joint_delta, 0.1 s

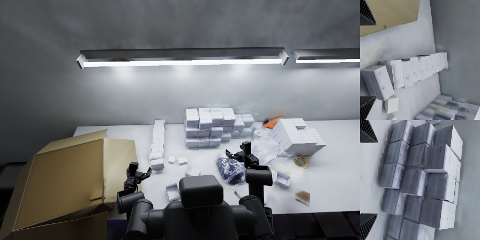R joints 3 -19 -20 -140 -3 76 37, 488 -323 245, 81 23 -54, 28 -96 0, 108. L joints 23 7 21 -155 -10 71 -38, 382 319 206, 81 -12 -57, -17 -98 -3, 108. Camera -90 72 1263, 64 -2 -77, -3 -100 0

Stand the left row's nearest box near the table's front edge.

L515452416511517472637500
